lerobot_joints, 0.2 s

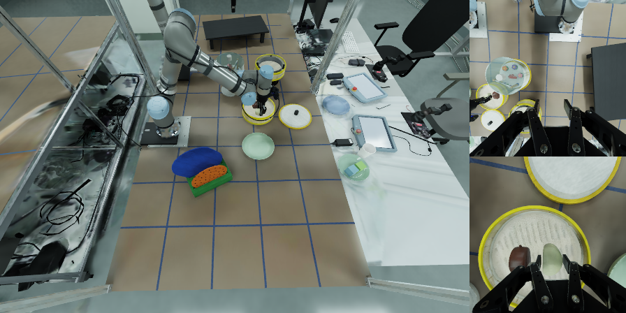R joints 89 -63 102 -129 -90 -12, 598 -245 50, 0 0 -100, 19 -98 0, 53. L joints -88 -82 -84 -104 90 -181, 427 253 438, -1 0 -100, -5 100 0, 57. Camera 424 -1125 998, 0 49 -87, 100 -1 -1
{"right_j1.pos": 89.3, "right_j2.pos": -63.2, "right_j3.pos": 102.0, "right_j4.pos": -129.4, "right_j5.pos": -90.3, "right_j6.pos": -11.9, "right_grip.pos": 61, "left_j1.pos": -88.4, "left_j2.pos": -82.3, "left_j3.pos": -83.6, "left_j4.pos": -104.2, "left_j5.pos": 90.3, "left_j6.pos": -181.0, "left_grip.pos": 65}

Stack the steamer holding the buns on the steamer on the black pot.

{"right_j1.pos": 89.0, "right_j2.pos": -66.4, "right_j3.pos": 100.5, "right_j4.pos": -124.6, "right_j5.pos": -90.2, "right_j6.pos": -12.4, "right_grip.pos": 58, "left_j1.pos": -88.4, "left_j2.pos": -82.3, "left_j3.pos": -83.6, "left_j4.pos": -104.2, "left_j5.pos": 90.3, "left_j6.pos": -181.0, "left_grip.pos": 65}
